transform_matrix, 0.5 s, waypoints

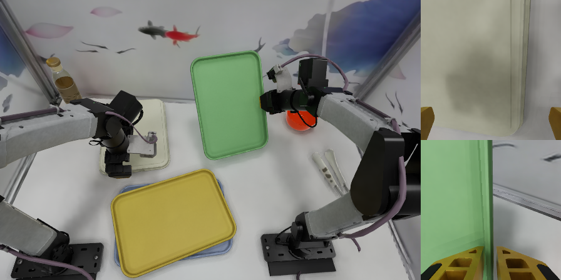R 405 -255 168, 64 37 -67, 39 -91 -13, 8. L 271 176 66, 21 0 -98, -98 -5 -21, 93. Camera -119 1 707, 57 -11 -82, -7 -99 9
right matrix: 0.662 0.390 0.640 0.405 0.176 -0.911 0.373 -0.255 0.729 -0.134 -0.671 0.168; gripper: 0.008
left matrix: 0.048 -0.977 0.209 0.271 -0.999 -0.049 -0.004 0.176 0.014 -0.208 -0.978 0.066; gripper: 0.093

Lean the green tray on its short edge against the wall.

right matrix: 0.661 0.351 0.663 0.404 0.153 -0.928 0.339 -0.263 0.734 -0.122 -0.668 0.171; gripper: 0.000
left matrix: 0.111 -0.978 0.178 0.276 -0.994 -0.108 0.023 0.182 -0.003 -0.180 -0.984 0.062; gripper: 0.094
